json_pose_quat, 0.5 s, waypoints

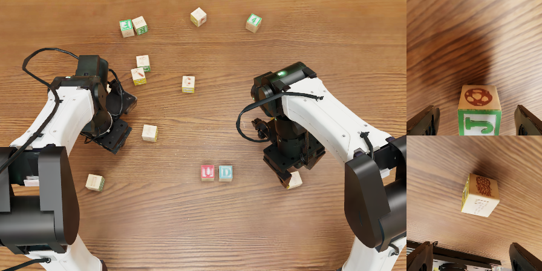R 236 -153 81, -37 -23 -90, 54 -84 -1, 60. L 332 254 32, 2 0 -100, -49 -87 -1, 55. Camera 33 48 892, 33 -1 -94, 0 -100 1
{"right": {"position": [0.236, -0.153, 0.081], "rotation": [0.061, 0.934, 0.276, -0.218], "gripper": 0.060}, "left": {"position": [0.332, 0.254, 0.032], "rotation": [0.001, -0.967, 0.254, -0.012], "gripper": 0.055}}

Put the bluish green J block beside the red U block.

{"right": {"position": [0.234, -0.143, 0.086], "rotation": [0.120, 0.846, 0.483, -0.191], "gripper": 0.054}, "left": {"position": [0.329, 0.254, 0.023], "rotation": [-0.002, -0.967, 0.254, 0.002], "gripper": 0.015}}
